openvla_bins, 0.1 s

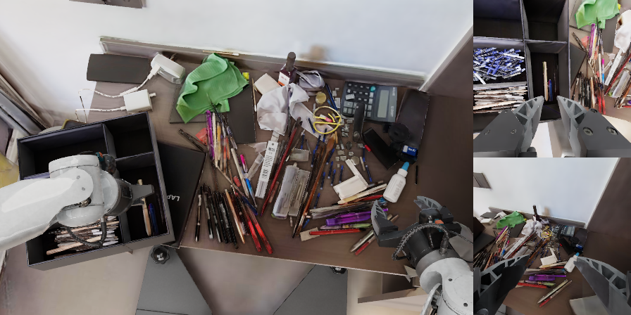R 315 94 932, -13 -57 81, 99 -13 6, 79. L -222 92 1010, 12 16 98, 97 -21 -9, 23. Camera 1148, 0 -32 -95

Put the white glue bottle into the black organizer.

128 128 128 128 128 128 255 113 119 121 135 128 132 75
